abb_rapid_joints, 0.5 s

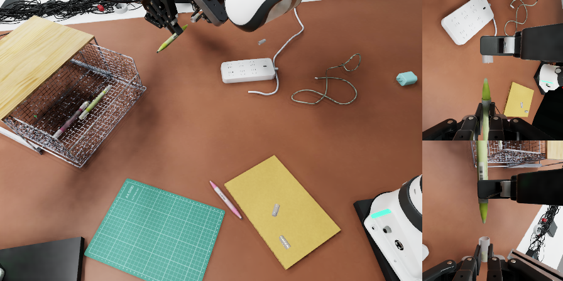R joints 7 18 28 -121 -2 177 -105, 586 -98 247, 44 45 -78, 51 58 63, 13. L joints -19 53 -27 -57 -24 101 11, 529 -34 246, -47 -54 -70, -46 -53 71, 12. Camera -133 -55 716, 53 -5 -85, -13 -99 -3
T_ROB_R: MoveAbsJ [7.4,18.0,28.2,-121.4,-1.7,177.1,-104.6], vmax, fine, tool0;
T_ROB_R: g_MoveTo 12.8;
T_ROB_L: MoveAbsJ [-19.2,53.1,-26.8,-57.4,-23.7,101.5,10.9], vmax, fine, tool0;
T_ROB_L: g_MoveTo 12.1;

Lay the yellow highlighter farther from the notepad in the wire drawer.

T_ROB_R: MoveAbsJ [8.5,18.0,27.5,-121.5,-1.7,177.3,-104.3], vmax, fine, tool0;
T_ROB_R: g_MoveTo 0.0;
T_ROB_L: MoveAbsJ [-19.3,52.8,-26.6,-57.7,-23.6,101.6,10.7], vmax, fine, tool0;
T_ROB_L: g_MoveTo 0.0;
